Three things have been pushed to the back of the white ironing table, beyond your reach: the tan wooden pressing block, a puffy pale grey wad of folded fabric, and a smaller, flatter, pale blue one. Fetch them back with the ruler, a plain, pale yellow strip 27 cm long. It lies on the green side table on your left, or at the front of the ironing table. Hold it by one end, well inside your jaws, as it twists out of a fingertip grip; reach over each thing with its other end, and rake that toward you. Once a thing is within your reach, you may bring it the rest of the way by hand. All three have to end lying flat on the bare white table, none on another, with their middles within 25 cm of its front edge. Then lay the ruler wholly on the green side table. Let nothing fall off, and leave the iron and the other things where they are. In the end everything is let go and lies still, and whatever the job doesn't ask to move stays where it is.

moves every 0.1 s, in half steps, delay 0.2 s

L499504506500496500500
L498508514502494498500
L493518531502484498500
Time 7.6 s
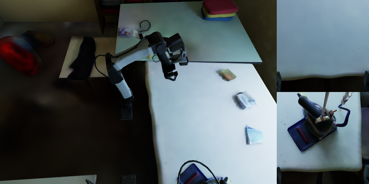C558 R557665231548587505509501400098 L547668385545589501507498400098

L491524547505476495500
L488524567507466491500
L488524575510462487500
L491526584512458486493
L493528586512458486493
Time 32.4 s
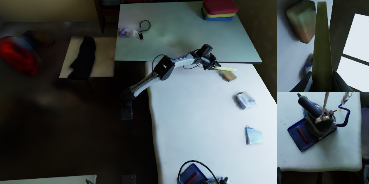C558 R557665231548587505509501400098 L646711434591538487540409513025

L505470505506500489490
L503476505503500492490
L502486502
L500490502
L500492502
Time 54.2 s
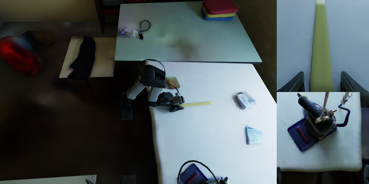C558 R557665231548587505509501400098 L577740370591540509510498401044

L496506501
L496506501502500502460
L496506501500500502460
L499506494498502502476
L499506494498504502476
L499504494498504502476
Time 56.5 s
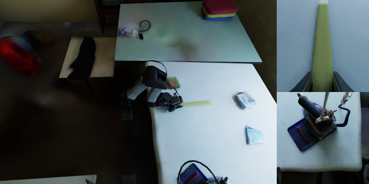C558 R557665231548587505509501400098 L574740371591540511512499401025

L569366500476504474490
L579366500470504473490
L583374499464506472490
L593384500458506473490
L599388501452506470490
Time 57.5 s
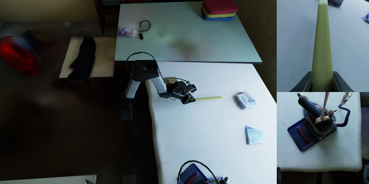C558 R557665231548587505509501400098 L596726375590544497518458411025

L611388503443504465490
L611386505445502463490
L606386506445502463490
L604386508445502465490
L604382508445502463490
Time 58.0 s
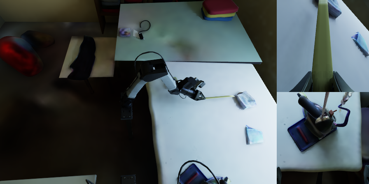C558 R557665231548587505509501400098 L613724377591540487522430432025

L606380510445500463490
L604380510447500463490
L601380512447498463490
L597380513447498463490
L597378515447498463490
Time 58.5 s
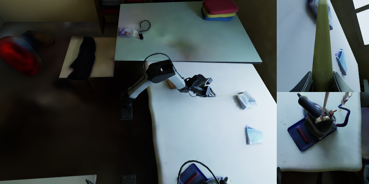C558 R557665231548587505509501400098 L630721379593532481523411462025

L595378517447498463490
L593380516451498464490
L589384516457498467490
L583394515465498474490
L577402514475500480490
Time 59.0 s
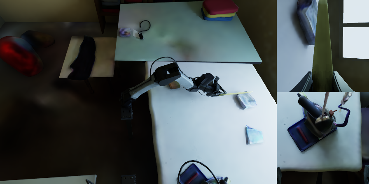C558 R557665231548587505509501400098 L649718382595522479522403496025

L553406510485502479490
L545414509493502483490
L542422506496504485490
L547420509498504484490
L537418508501504480490
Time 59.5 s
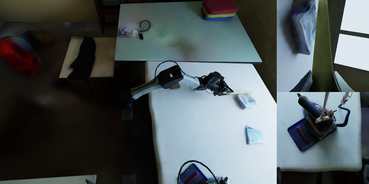C558 R557665231548587505509501400098 L657718384594526479528404507025

L532422505501504482490
L528422504503504482490
L530424505503504482490
L530426505501504482490
L527428506503504480490
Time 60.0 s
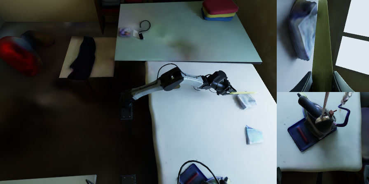C558 R557665231548587505509501400098 L662718385593530479532406508025

L526430504503504480490
L523432506501504480490
L520430503501504480490
L516430502503504478490
L512430502503504478490
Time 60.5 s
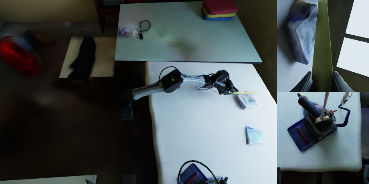C558 R557665231548587505509501400098 L665718385592532479534406508025

L512430502501504478490
L512430502501504478490
L512430502504504476490
L512434502503504478490
L510436504503504478490
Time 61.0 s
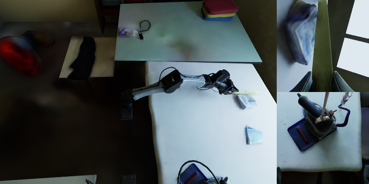C558 R557665231548587505509501400098 L665717385592532478534406509025

L510442504503502480490
L506456503502502484490
L506466503502500488490
L504472501502500490490
L502478500501500492490
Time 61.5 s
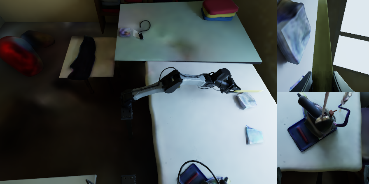C558 R557665231548587505509501400098 L666713385594526477529404508025

L500486500
L500492500
hold
hold
hold
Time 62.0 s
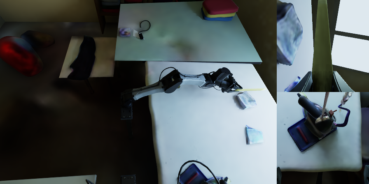C558 R557665231548587505509501400098 L667710385595523477525403507025

L497500491
L498498484499502504490
L499496467499504504490
L499486453499506504490
L496494449499506508490
L493502442498508512490
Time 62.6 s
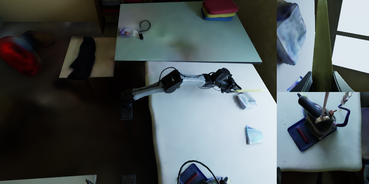C558 R557665231548587505509501400098 L666712384594524477527404507025

L487510451498506514490
L483516467498504516490
L475510480498502516490
L472498484498500514490
L463490480498500514490
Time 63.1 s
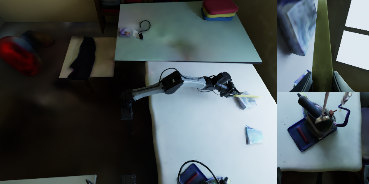C558 R557665231548587505509501400098 L664718378591532474535406507025

L457490477498500514490
L449494474498500514490
L444498471498500514490
L438500468498500514490
L436502466498500514490
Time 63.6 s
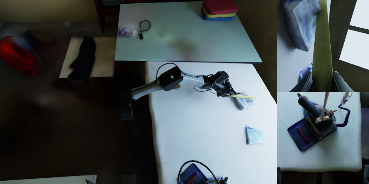C558 R557665231548587505509501400098 L655715377589536473539408508025

L434504466498500514490
L432506467498498514490
L428506467498498514490
L428506469498498514490
L430508471498498514490
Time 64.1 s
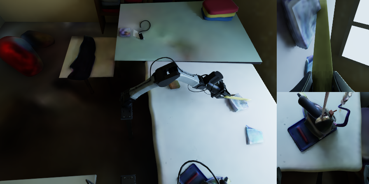C558 R557665231548587505509501400098 L643713373588539472543410508025

L434508472498498514490
L441504475498498512490
L449498476498498512490
L465482480498500510490
L478468484501500508490
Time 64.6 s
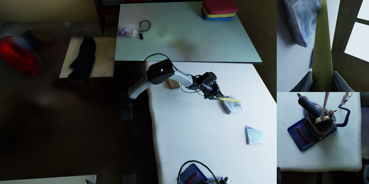C558 R557665231548587505509501400098 L631711369586542472546412509025

L490458488509502507490
L496452489515506506490
L504456488527512506490
L504464486540516506490
L504476486547520507490
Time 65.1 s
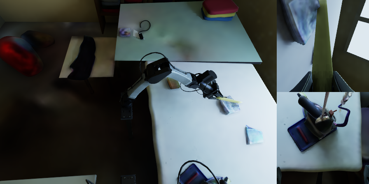C558 R557665231548587505509501400098 L630707369584546471550413505025

L502494486553522508490
L498512488557524513490
L498532490558524517490
L497544491557524521490
L499556492559522523490
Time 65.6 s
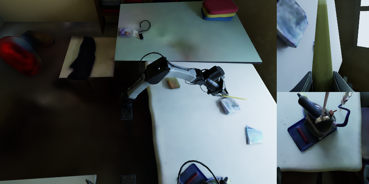C558 R557665231548587505509501400098 L632697367582551474545415474025

L497562493559522525490
L495560493559522523490
L495554495559522523490
L495552495561522524490
L496548497561520522490
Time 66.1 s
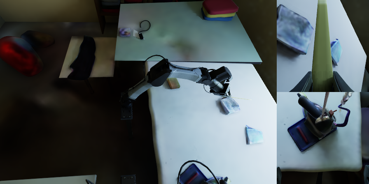C558 R557665231548587505509501400098 L634699365576562482543430443025

L494550497561520524490
L494552499561520524490
L494550501563520524490
L491550503563520524490
L491548503563520526490
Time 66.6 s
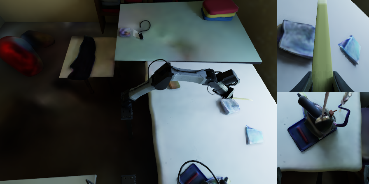C558 R557665231548587505509501400098 L637699364572569494536455418025

L491546503559518525490
L491546505555516525490
L485550506545510523490
L483548505535508522490
L483544505526504518490
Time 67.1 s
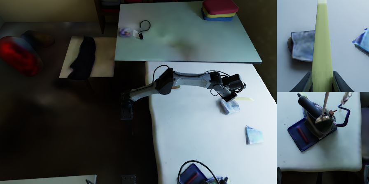C558 R557665231548587505509501400098 L639700363569572507528483405025

L487538504518502515490
L490536502514500512490
L490536498510500512490
L490536498510498512490
L492534497506500511490
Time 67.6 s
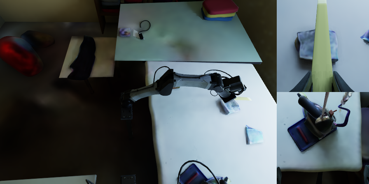C558 R557665231548587505509501400098 L638701364567574512526492404025

L494528497505500509490
L496512501
L499496504
L502488502
L502488502
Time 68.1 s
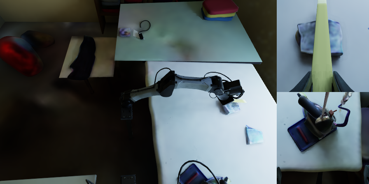C558 R557665231548587505509501400098 L636707364562577514526497404025

L502488500
L502490500
L502490500
L500494500
L500494500
hold
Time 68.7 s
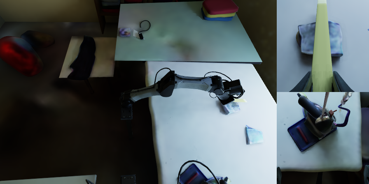C558 R557665231548587505509501400098 L637706364563576514526496404025

hold
L498500500500498500490
L496502497
L491510493500494502490
L488518488499490504490
L483522481501486504490
L481520477501484504490
L475522476501484504490
L475514480499484504490
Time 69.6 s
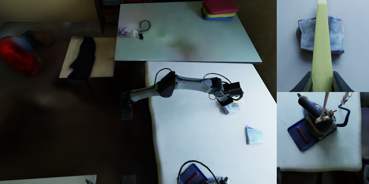C558 R557665231548587505509501400098 L635710362560578518531498405025

L466506485499486508490
L456498485496490512490
L444492485496494516490
L432488481495496519490
L424488478495498521490
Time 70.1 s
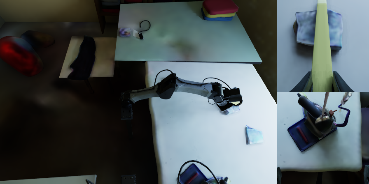C558 R557665231548587505509501400098 L632711358558579521537498407025

L421490474495498521490
L414490468493500521490
L408490466492500523490
L403492463492500523490
L399492462490500523490
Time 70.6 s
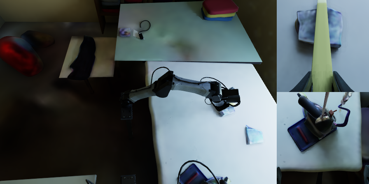C558 R557665231548587505509501400098 L622707355552583521538499407025

L393496459490500523490
L389498459490500523490
L387500458491500521490
L387504458491500521490
L387504458491498521490
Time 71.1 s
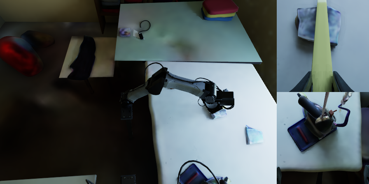C558 R557665231548587505509501400098 L606703348546587518537499407025

L389506459493498519490
L387508460493498519490
L386510464495498519490
L386510466495498519490
L386510468495496517490
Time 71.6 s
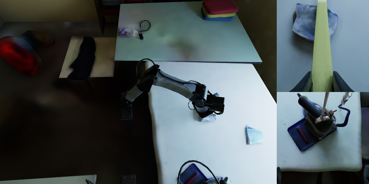C558 R557665231548587505509501400098 L589701340542589515537498407025

L385512470497496518490
L385512470497496518490
L387510472498496516490
L388510477500494516490
L388510481500496514490
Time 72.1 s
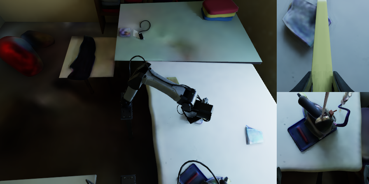C558 R557665231548587505509501400098 L572701331539591512535497407025

L389510483500496512490
L390510489502498510490
L394506494503500509490
L397506498505504509490
L398506503505506509490
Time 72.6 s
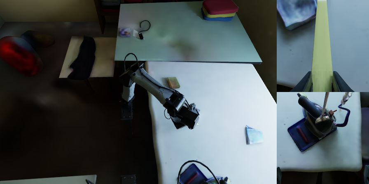C558 R557665231548587505509501400098 L554701324536593509532496405025

L408506508505506507490
L416506509505506507490
L435494514505504505490
L451484517507502505490
L471466520507498505490
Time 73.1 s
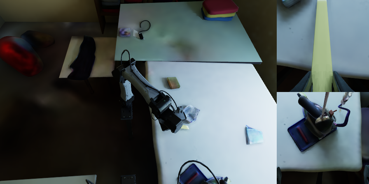C558 R557665231548587505509501400098 L538700321536593505525496403025

L484448522507496505490
L497434520506494503490
L498442524509494505490
L494468527513494510490
L493488529515494510490
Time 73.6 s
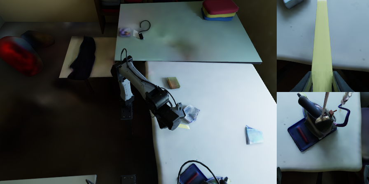C558 R557665231548587505509501400098 L537687319538592502524492403025

L489504529515496510490
L490508523513496510490
L493510521511496508490
L493510517509498507490
L493510517509498505490
